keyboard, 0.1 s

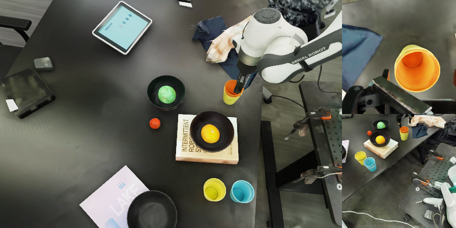R 276 838 549, 1 100 0, -39 0 -92, 89. Camera 976, 0 90 44, 100 0 0

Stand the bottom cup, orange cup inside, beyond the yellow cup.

> d3 f10 s1
